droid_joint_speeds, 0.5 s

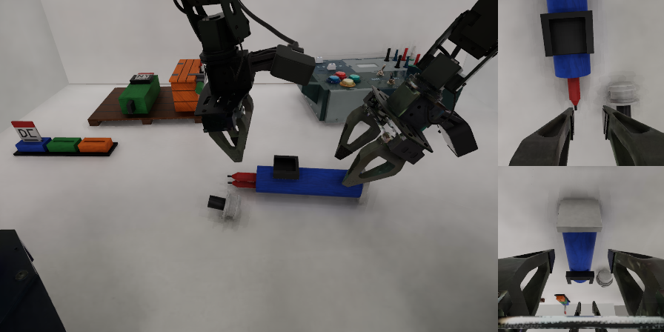R joints 16 12 53 66 30 51, 246 -116 59, 4 50 -86, -100 9 1, 63. L joints -41 13 34 -12 38 66, 249 47 89, -1 -14 -99, -99 13 -1, 24. Camera -111 29 324, 80 1 -60, 0 -100 -1

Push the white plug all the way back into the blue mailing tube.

[0.00, 0.00, 0.00, -0.01, 0.00, 0.02, 0.06, 0.35, -0.16, 0.46, -1.06, -0.16, 1.30, 0.44]
